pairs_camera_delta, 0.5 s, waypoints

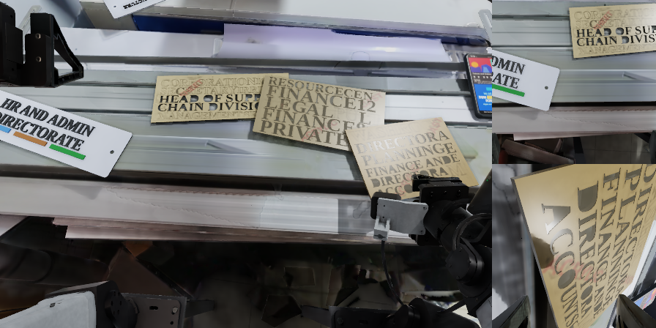R 314 55 523, 13 -30 95, -10 -95 -29, 58. L -247 -110 329, 8 -6 100, 100 3 -8, 98. Camera 551, -4 -42 -91

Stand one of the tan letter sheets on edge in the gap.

R: position x=-1 y=+3 z=+0 rotation rx=+2.4 ry=-0.6 rz=-0.2 grip=+1 | L: position x=+0 y=+0 z=+0
